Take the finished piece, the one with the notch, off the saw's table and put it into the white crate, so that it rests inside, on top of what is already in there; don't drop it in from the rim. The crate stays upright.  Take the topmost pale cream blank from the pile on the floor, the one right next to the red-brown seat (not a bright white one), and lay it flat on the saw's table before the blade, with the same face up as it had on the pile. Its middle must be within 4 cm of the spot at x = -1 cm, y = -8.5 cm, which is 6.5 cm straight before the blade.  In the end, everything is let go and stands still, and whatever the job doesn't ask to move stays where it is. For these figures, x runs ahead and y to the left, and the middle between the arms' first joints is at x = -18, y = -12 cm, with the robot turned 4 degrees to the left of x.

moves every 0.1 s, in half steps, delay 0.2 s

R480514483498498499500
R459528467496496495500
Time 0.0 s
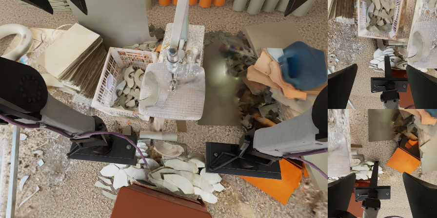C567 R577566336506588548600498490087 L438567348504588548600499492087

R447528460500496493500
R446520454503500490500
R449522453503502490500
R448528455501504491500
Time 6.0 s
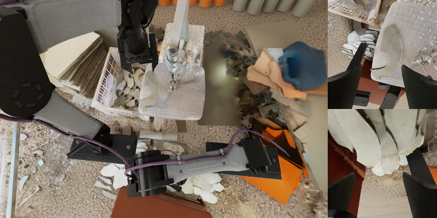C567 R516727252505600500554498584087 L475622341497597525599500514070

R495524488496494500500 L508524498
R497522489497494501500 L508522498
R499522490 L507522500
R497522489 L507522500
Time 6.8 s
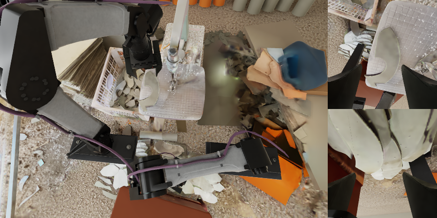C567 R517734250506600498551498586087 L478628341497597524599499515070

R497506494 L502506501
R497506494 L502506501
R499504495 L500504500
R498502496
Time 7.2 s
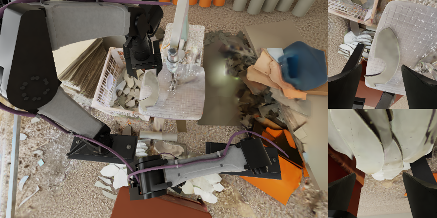C567 R516734250506600498551499586087 L478629341497597524599500515070

hold
hold
hold
hold
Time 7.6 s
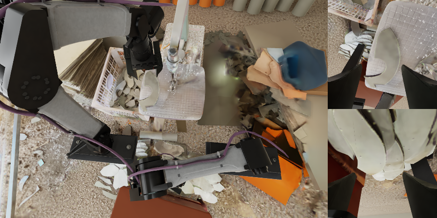C567 R516735250505600497550499587087 L478629341496597524599500516070

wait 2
R496512486499500497500 L508514502
R492524474 L518528506
R488534470498500499500 L515538502
R489534475 L509538501
R494530487 L503530499
R499526495498506499500 L500524500
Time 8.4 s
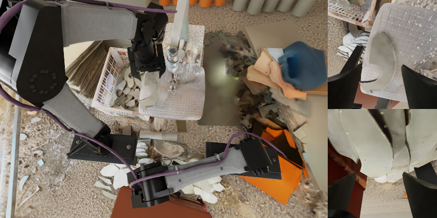C567 R515739246507600497547499588087 L480634342496597525599500515070

R499520497 L499518497
R498516499 L498516499
R498512499 L498514499
R497512501 L498512499
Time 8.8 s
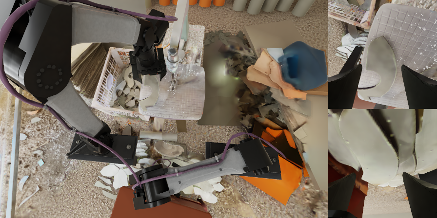C567 R515743245507600497547499588087 L481638342496597525599500515070

R497508501 L498510499
R497504501 L497510498
L498510496
L498510496
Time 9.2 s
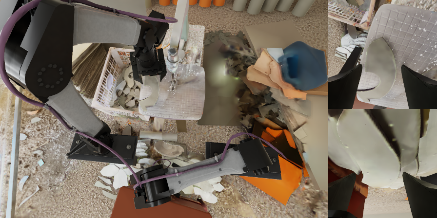C567 R515745245508600496547500588087 L481639342496597525599500515069

R497500501503504499469 L497510498499498502471
R496500502502504501469 L498510496498498503471
R497500505502504501483 L496510495496498502483
R499500506503502502489 L496510495496500502488
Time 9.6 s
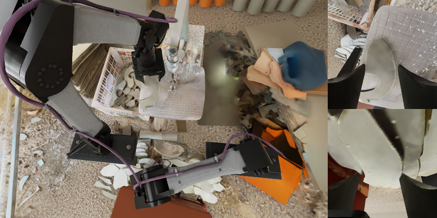C567 R515745244508600495548501588073 L481639342497597526599499515058

R501500505504502500489 L495510492496500502488
R500500504503502499489 L495510492496500502488
R500490504 L495498492
R498478503 L495488492
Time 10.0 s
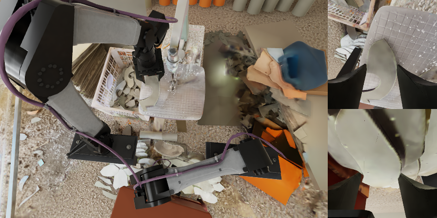C567 R515745244508600495549500587069 L481639343497596526599499516053

R495460504 L491468495
R490442506 L489450498
R481434505499498506490 L486432508
R468434507497498510490 L487416525510500494490
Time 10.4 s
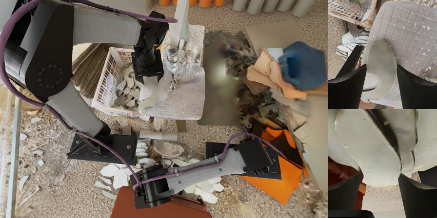C567 R518744245510599497549498587069 L480639341495597524599501516053

R467454501497498510490 L498422536515502490490
R470472499496496507490 L505438538518502490490
R475484495496496507490 L507456527514504492490
R477486496497496505490 L506458525511502493490
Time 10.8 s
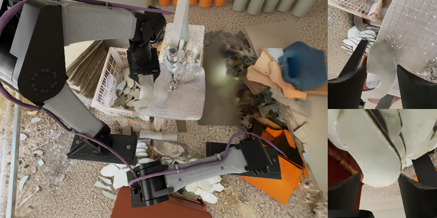C567 R518735247510599498550497586069 L477634338492598519598505516053

R476486493497496505490 L506460525511502493490
R474486494496496507490 L506458525512502491490
R478488494497498505490 L507466523511502493490
R486492496 L506478513506502494490
